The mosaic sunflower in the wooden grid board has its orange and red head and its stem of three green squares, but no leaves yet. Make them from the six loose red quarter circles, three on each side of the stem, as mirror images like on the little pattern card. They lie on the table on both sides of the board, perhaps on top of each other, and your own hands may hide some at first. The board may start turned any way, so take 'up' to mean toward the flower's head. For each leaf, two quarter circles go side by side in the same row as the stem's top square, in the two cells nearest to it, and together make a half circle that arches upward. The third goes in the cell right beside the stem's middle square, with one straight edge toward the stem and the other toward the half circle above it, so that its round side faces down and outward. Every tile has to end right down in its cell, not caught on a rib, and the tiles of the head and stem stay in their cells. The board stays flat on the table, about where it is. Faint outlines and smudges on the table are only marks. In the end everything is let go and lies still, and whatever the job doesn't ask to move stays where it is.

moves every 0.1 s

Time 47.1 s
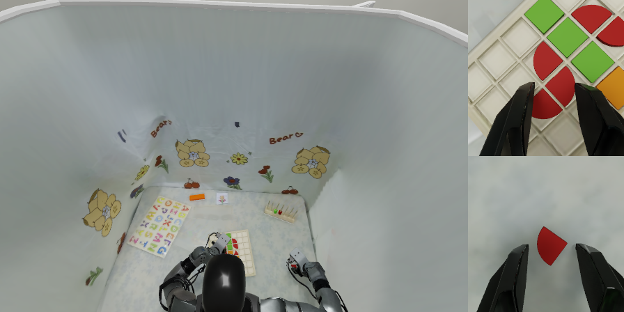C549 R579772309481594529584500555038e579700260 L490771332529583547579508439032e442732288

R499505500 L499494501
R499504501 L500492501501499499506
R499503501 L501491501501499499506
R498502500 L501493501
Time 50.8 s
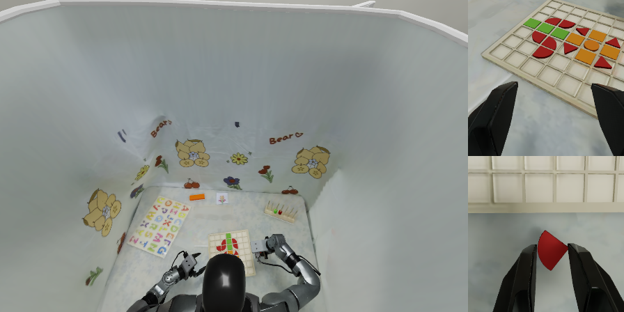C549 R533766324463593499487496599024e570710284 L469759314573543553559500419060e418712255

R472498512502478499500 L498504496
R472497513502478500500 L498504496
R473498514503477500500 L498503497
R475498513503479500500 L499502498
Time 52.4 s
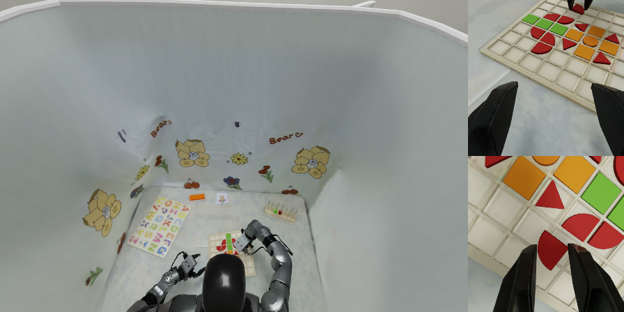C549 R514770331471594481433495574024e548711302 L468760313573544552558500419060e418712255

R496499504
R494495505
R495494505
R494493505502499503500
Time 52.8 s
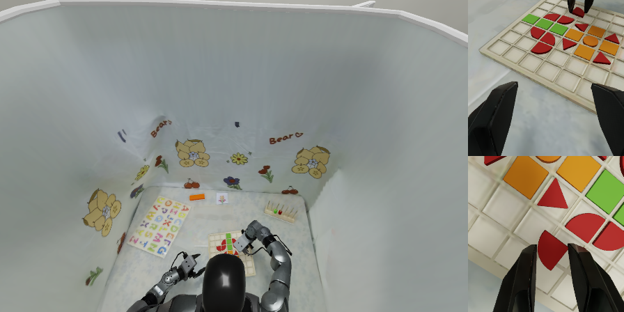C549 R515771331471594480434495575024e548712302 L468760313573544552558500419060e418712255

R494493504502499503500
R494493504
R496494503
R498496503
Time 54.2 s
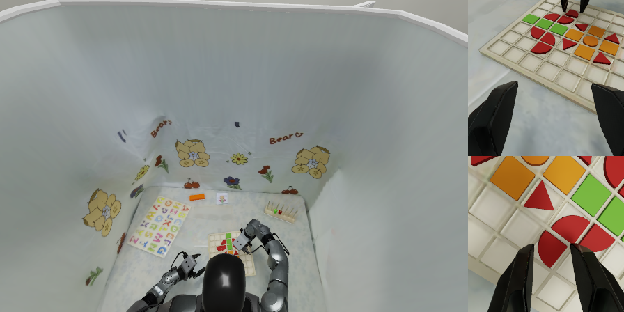C549 R512771333468593481432492573031e544711303 L468760313573544552558500419060e418712255

R501502500
R501502501
R499502503
R498503505
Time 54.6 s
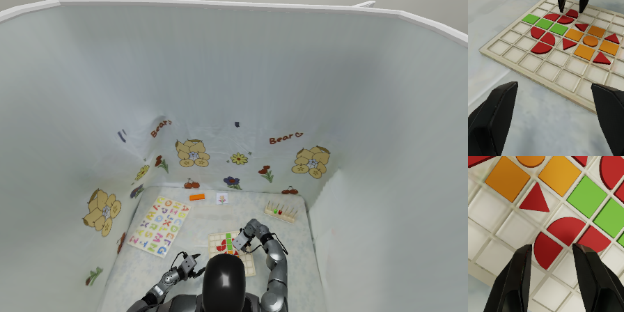C549 R511771334468593481432491573032e542711303 L468760313573544552558500419060e418712255

R498503506
R500503505
R503503503
R505503501
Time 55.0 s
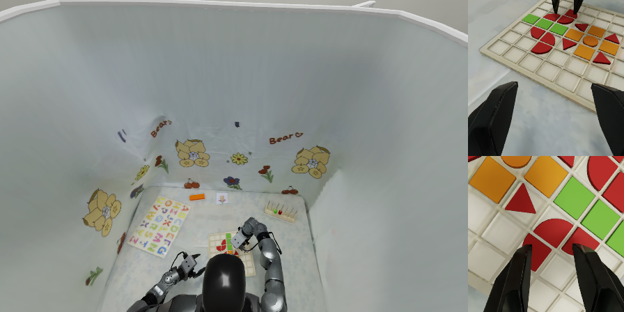C549 R509771335468593481432492573032e537711305 L468760313573544552558500419060e418712255

R505499500
R505495499
R505490496497504501529
R505487493493510505529
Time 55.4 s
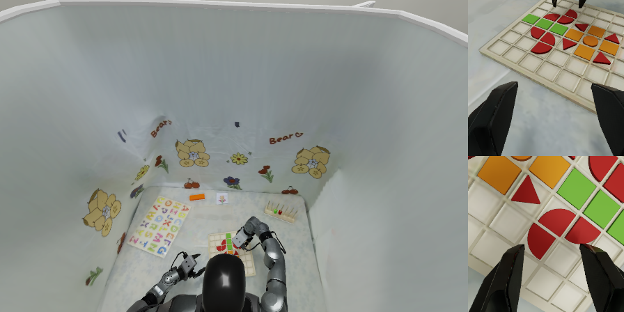C549 R512769335467593481435492575051e542710304 L468760313573544552558500419060e418712255

R506489492491514509516
R507491492490515510500
R510495491491515511500
R511497492492516511500
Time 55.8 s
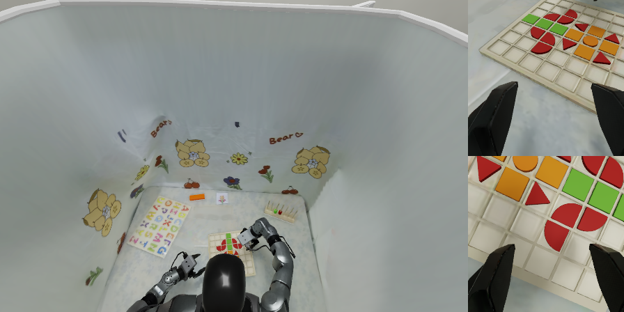C549 R516766333453586479451494587060e551711301 L468760313573544552558500419060e418712255

R511498492492516512500
R510497493493516513500e519501488
R512495493494516513500e521499487
R513495491494515513500
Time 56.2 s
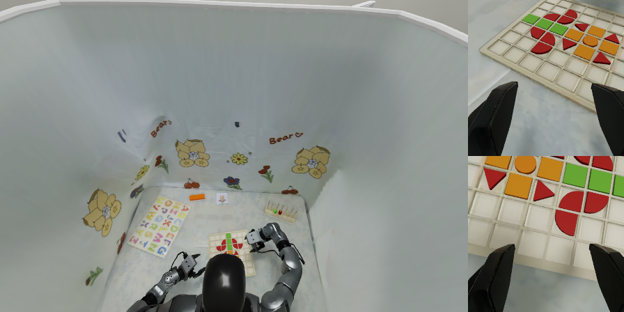C549 R521765331440578484468495595060e557712296 L468760313573544552558500419060e418712255

R511495489494515513500
R511492492496516514500
R511490494497517514500
R511491494497517514500
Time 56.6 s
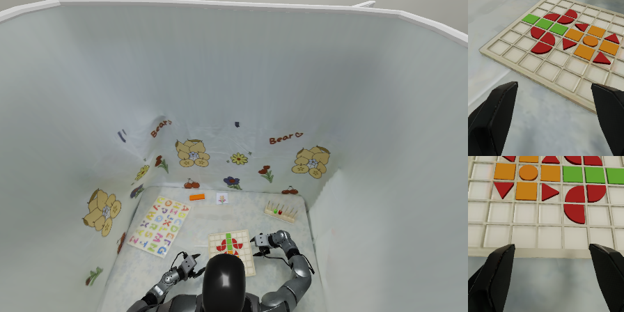C549 R527763327425566494490498600060e565713288 L468760313573544552558500419060e418712255

R511491494498516514500
R511492496499515513500
R508492497501511510500
R507493498501510508500
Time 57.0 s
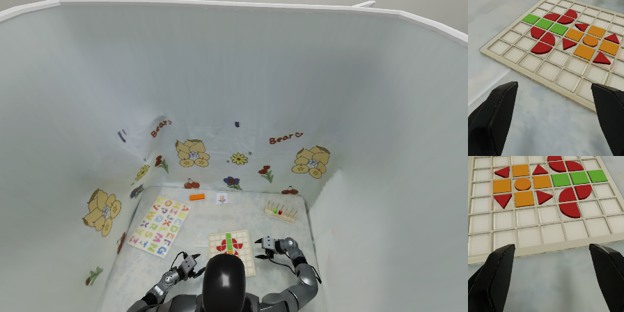C549 R530761325417555506507499600060e569713282 L468760313573544552558500419060e418712255

R507495497501509508500
R507496497500509508500
R507496498501508507500
R508497498501510507500
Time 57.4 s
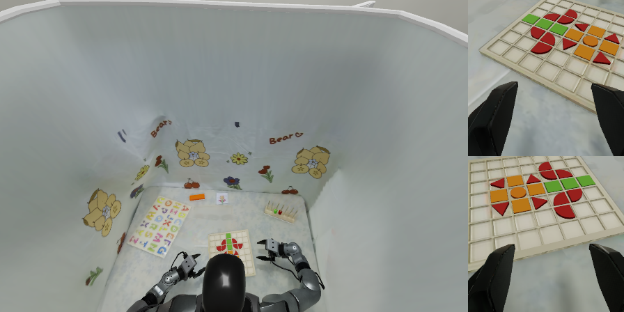C549 R532759324413548515517500598060e571714278 L468760313573544552558500419060e418712255

R508497497501511508500
R506497498500508506500
R504498500501504503500
R503500499
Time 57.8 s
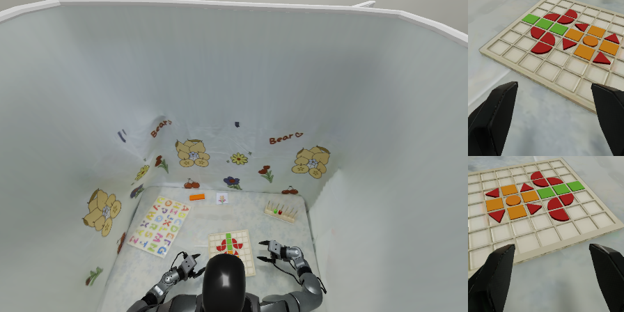C549 R533758324412542523525500597060e572714275 L468760313573544552558500419060e418712255

R503501498
R503502498
R503502498
R502502498
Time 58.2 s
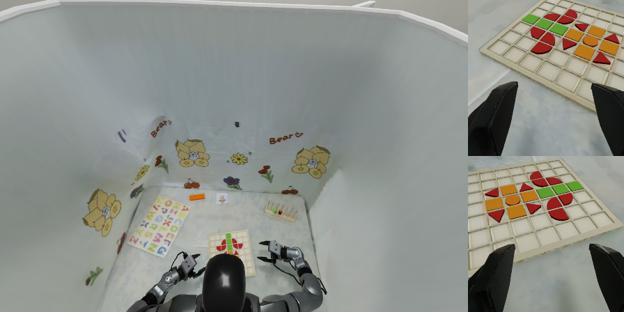C549 R534758324412542523525500597060e572714275 L468760313573544552558500419060e418712255

R502501499
hold
hold
hold
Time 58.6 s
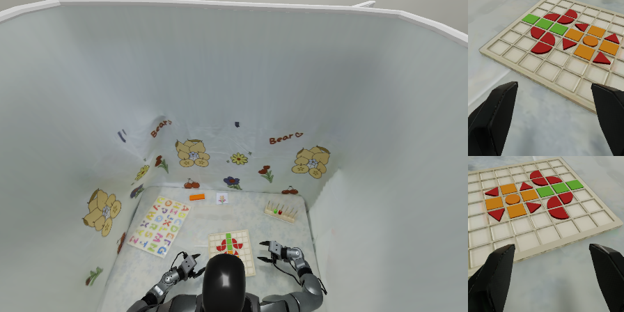C549 R534759324412542523526500597060e572714275 L468760313573544552558500419060e418712255

hold
hold
hold
hold
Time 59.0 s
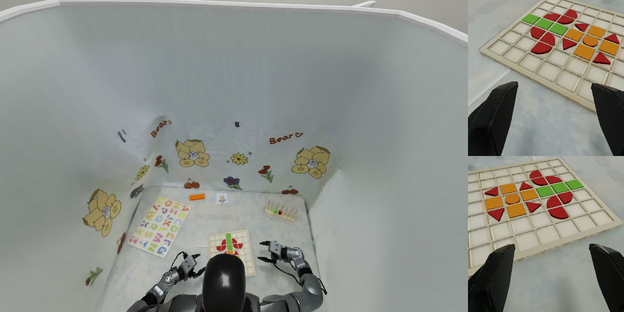C549 R534759324412542524526500597060e572714275 L468760313573544552558500419060e418712255

hold
hold
hold
hold
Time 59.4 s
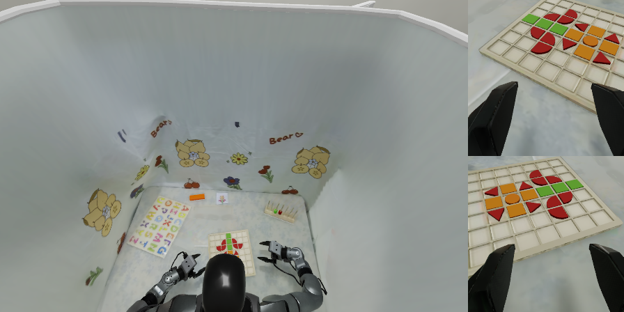C549 R534759324412542524526500597060e572714275 L468760313573544552558500419060e418712255

done
